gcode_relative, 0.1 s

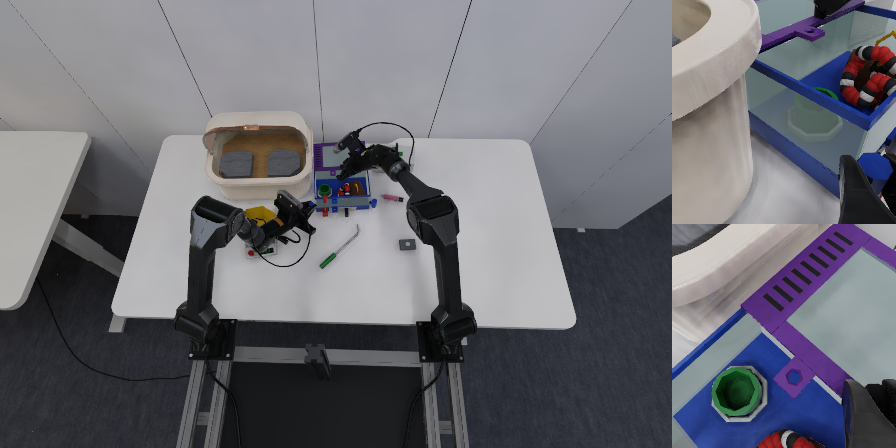R 534 -51 117, 43 48 -76, 74 -67 0, 14. L 405 62 69, 70 -62 -35, -66 -75 0, 16. Camera -175 -42 1079, 45 2 -89, 1 -100 -2

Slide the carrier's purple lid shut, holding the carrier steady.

T1 G91 G1 X-7.8 Y-1.0 Z0.2 A0.0 B0.0 C0.0 S0.0
T2 G91 G1 X0.1 Y0.1 Z0.9 A-0.2 B-0.3 C0.0 S0.0
